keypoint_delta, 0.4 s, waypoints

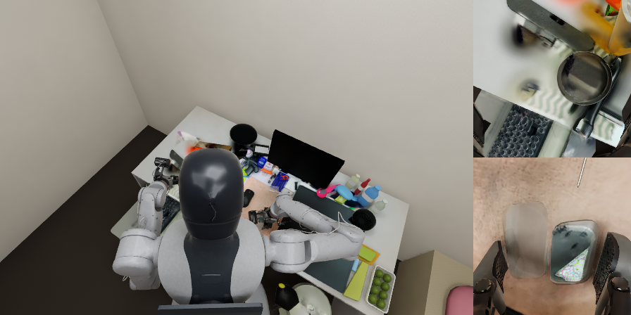R 171 1327 462, -34 94 -2, -10 -1 100, 79. L -309 1127 643, 9 58 81, 99 2 -13, 121. Camera 1342, 2 83 55, 100 -2 0

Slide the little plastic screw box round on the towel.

R500505499501499496500499505
